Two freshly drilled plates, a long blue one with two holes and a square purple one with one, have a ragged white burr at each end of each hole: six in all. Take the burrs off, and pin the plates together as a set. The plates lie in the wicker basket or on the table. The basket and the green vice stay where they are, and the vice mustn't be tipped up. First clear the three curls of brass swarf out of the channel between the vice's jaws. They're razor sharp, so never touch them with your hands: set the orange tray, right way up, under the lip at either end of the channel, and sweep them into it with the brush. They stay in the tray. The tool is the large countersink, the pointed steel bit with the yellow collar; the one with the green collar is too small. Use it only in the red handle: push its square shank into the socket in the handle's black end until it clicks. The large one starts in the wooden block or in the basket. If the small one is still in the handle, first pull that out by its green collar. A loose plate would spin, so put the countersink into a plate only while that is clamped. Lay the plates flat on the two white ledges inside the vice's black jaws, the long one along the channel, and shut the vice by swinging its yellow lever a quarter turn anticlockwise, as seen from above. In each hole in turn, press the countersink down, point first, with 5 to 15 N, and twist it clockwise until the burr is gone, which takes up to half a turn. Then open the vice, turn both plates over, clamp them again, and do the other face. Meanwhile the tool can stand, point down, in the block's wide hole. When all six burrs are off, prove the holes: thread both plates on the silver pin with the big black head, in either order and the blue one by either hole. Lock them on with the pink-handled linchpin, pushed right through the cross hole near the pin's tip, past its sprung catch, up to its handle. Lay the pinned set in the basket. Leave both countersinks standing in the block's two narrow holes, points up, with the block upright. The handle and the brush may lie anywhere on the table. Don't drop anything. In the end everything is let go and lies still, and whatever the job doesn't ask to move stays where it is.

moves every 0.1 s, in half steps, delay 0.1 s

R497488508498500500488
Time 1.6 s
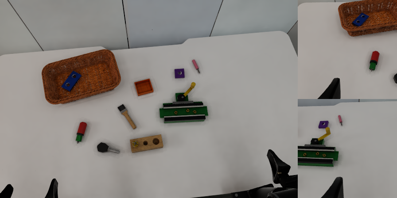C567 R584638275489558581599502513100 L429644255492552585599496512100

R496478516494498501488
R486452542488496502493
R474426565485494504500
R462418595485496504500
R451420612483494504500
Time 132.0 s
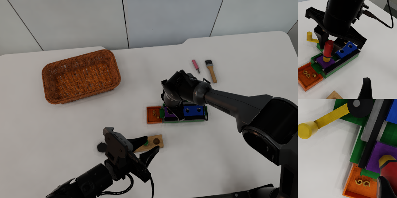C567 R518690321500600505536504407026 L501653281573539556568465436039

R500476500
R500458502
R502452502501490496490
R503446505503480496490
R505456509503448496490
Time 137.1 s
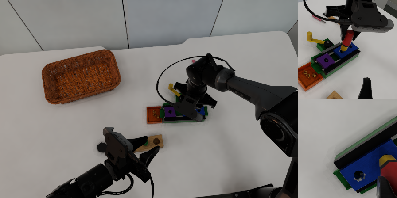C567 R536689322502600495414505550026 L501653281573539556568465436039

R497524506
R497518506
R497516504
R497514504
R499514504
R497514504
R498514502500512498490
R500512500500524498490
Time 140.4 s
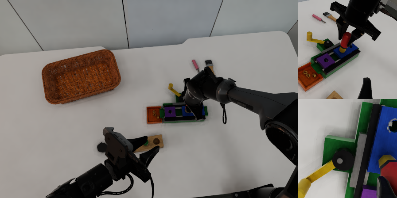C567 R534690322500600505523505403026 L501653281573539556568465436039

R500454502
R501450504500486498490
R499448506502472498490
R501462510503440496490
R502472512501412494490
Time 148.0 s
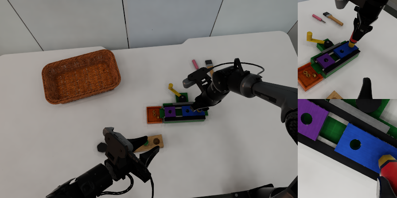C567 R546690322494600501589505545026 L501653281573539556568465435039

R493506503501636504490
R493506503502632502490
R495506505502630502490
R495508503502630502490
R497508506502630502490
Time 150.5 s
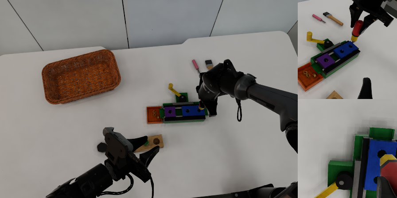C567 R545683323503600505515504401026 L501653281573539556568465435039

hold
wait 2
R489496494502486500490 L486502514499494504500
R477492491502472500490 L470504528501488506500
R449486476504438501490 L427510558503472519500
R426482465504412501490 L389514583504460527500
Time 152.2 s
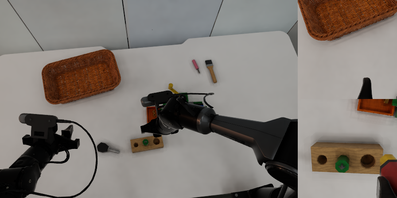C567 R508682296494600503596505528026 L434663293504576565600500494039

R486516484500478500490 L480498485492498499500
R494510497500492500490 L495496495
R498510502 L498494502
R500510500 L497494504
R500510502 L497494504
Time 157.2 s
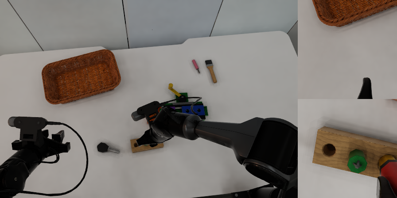C567 R505693293494600502590504543026 L429663290503579561600499496039

R505496497
R505498497
R505500497
R504500499
hold
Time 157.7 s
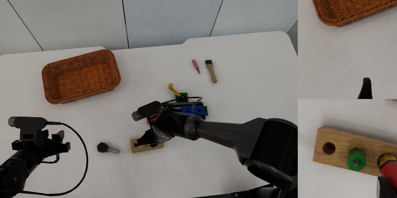C567 R505692292494600502590505543026 L429663290503579561600499496039

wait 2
R498500498
hold
R498500498
R499500496
R499500496
R499502496
R498504498
R498508498
R500514498
R500518500
R500522502
R497526504
R499524504
R500520502
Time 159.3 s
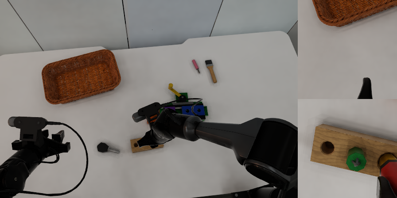C567 R505694292495600502590504543026 L429663290503579561600499496039

R500514502
R498512502
R497510504
R499510504
R500508502
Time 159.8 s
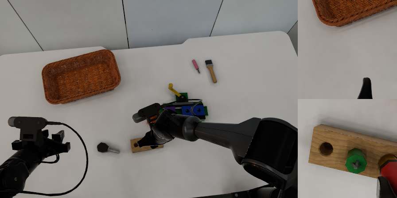C567 R505696292495600501590504543026 L429663290503579561600499496039

R498504502
hold
hold
hold
R500500500500500500523
R500500500500500500523
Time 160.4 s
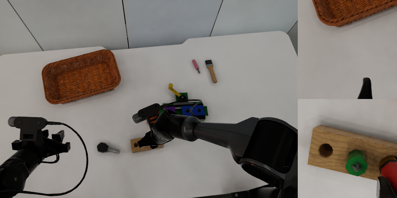C567 R505696292495600502590504543028 L429663290503579561600499496039

R500500500500500500519
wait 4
R500492500
R500484500
R502460498
R502436498
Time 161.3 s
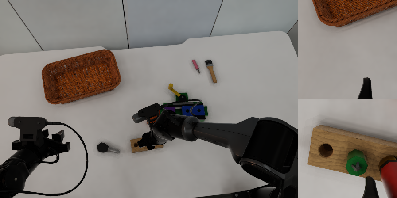C567 R505696292495600502590504543047 L429663290503579561600499496039

R504426501
R503428505
R507452537504510501500
R510472572508516501500
R523486623512528502493
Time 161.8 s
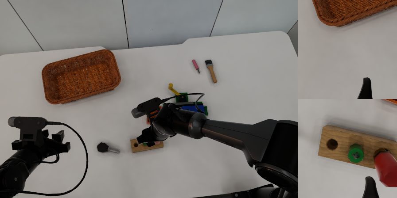C567 R505685296493600503591506540047 L429663290503579561600499496039

R534496657514534500493
R551502673516538498495
R565504677517538496500
R573504662517534494500
R578504647515532494500
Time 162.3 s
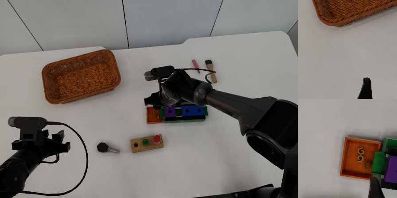C567 R512686326493599514598504519040 L429663290503579561600499496039

R562502602511524496500
R543498563507516497500
R524496530503508496500
R510496512
R507496505
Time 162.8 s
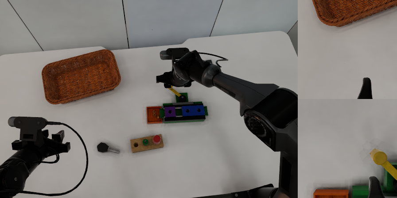C567 R521687343496598521600502507040 L429663290503579561600499496039

R506496503
R506494503
R506494503
R506496503
R504498501
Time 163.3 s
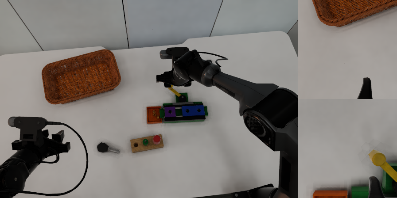C567 R522687343497598521600501506040 L429663290503579561600499496039

hold
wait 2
R495506503
R491514505
R484532510
R482546514
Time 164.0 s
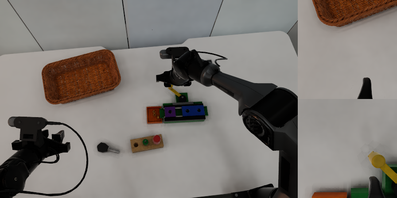C567 R522688344498598521600501506040 L429663290503579561600499496039

R484554516
R484554516
R486546516
R489540517
R492528515
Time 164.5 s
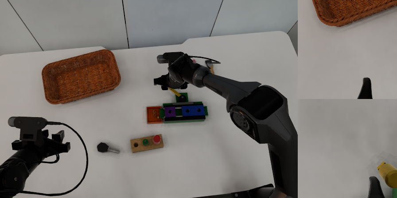C567 R520698345500598518600499506040 L429663290503579561600499496039

R494518513
R495508509
R495502509
R495500507
R497500508
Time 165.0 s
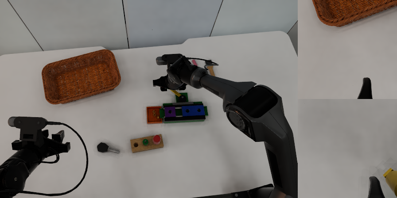C567 R520701346500598519600499506040 L429663290503579561600499496039

R497500508
R497500506
R497500504502500502476
R500500502500500500476
R500500500500500500487
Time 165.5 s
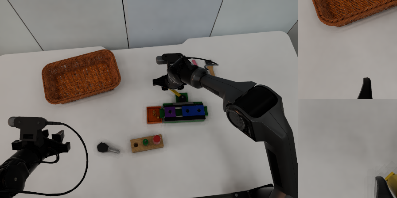C567 R519701347498598520600500506024 L429663290503579561600499496039

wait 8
R503500505
R509502507
R519500519
R532500529
R548500533
R560500531
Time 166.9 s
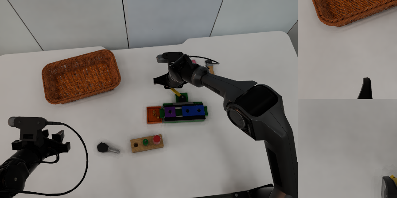C567 R521701350497598521600501507017 L429663290503579561600499496039

R567502524
R571502514
R569502500
R562502491
R553502483
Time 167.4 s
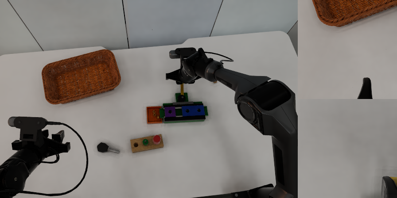C567 R532702353498598521600501506017 L429663290503579561600499496039

R543500480
R534500477
R530498476
R521498483
R514498488
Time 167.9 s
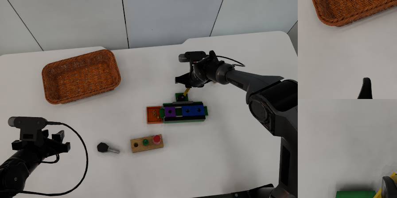C567 R540702349498598520600501506017 L429663290503579561600499496039

R509496493
R507496495
R507496497
R505498497
R505496497
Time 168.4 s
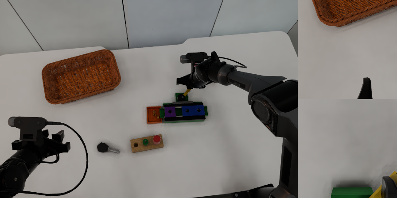C567 R541702348498598520600501506017 L429663290503579561600499496039

R504496499
hold
hold
hold
hold
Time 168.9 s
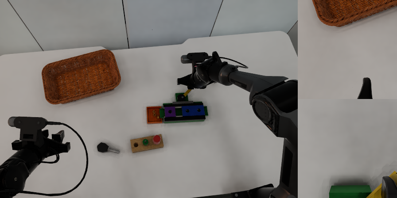C567 R541702348498598520600501506017 L429663290503579561600499496039

hold
R500500500500500498523
R500500500500500498523
R500500500500500500513
hold
hold
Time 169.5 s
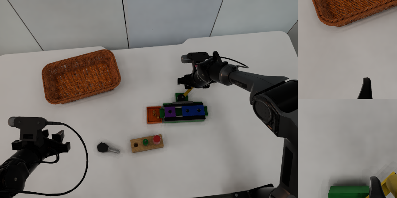C567 R542701348498598520600501506039 L429663290503579561600499496039

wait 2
R498490500
R498482498
R498462486496500499500
R498446471492500499500
R500452429482500499540
R500466389474498498540
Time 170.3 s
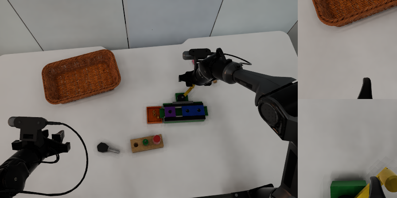C567 R542693346498598520600501505053 L429663290503579561600499496039

R504484365468498497540
R506492359466498497527
R505496396474498498514
R504498430482498497500
R499498464490498499500
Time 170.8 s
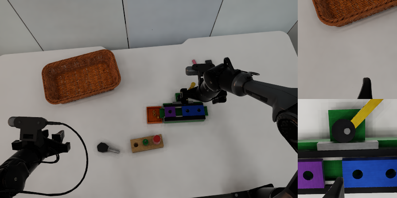C567 R543690324499600503600501505098 L429663290503579561600499496039

R499500480494498499500
R498502488
R497502490
R497502490
R497502490
R499502492
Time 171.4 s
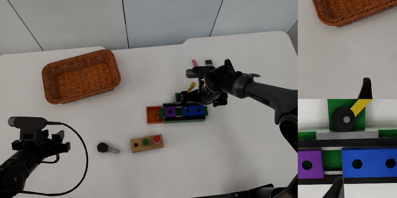C567 R543689323499600502600501505098 L429663290503579561600499496039

R499502494
R501502496
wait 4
R496508499
R492516501
R486536502
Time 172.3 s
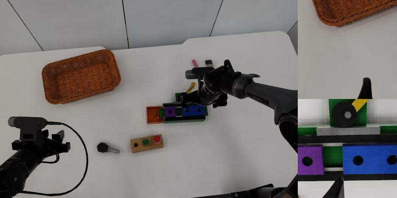C567 R543690322499600500600501506098 L429663290503579561600499496039

R481554505
R483562508
R486560510
R490554513
R494550511
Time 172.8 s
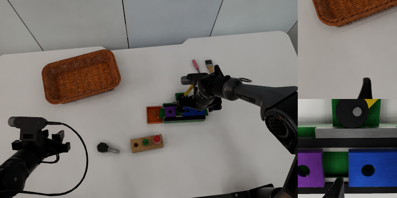C567 R541700321500600499600500507098 L429663290503579561600499496039

R497536510
R497526508
R499514506
R499510506
R499508506
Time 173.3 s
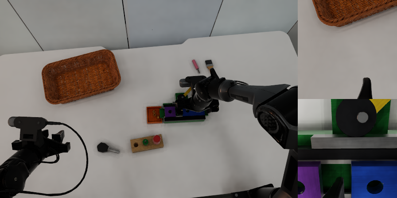C567 R541704321500600499600500507098 L429663290503579561600499496039

R499506506
R499506506
R499506506
R499506504500504502460
R499504504500502500460
R500502502500502500460
